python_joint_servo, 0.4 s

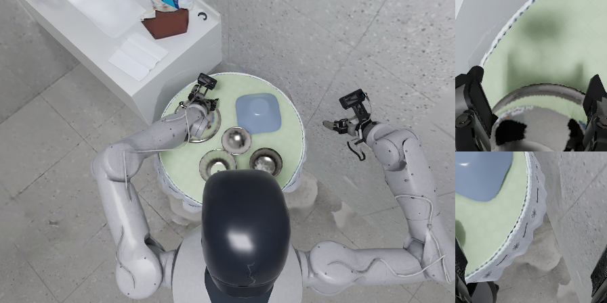R joints -13 -2 40 -109 6 -5 56, 483 -355 233, 70 36 -62, 45 -89 0, 120. L joints -26 -70 44 -80 -28 27 -7, 658 113 67, 79 -14 -59, -35 -90 -26, 87. Camera 43 14 1142, 32 1 -95, 0 -100 -1
right.servo_j([-0.226, -0.032, 0.700, -1.894, 0.106, -0.091, 0.980])
right.gripper.move(0.120)
left.servo_j([-0.458, -1.230, 0.776, -1.393, -0.482, 0.477, -0.118])
left.gripper.move(0.087)

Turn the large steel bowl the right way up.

left.servo_j([-0.503, -1.149, 0.806, -1.520, -0.452, 0.482, -0.086])
left.gripper.move(0.086)
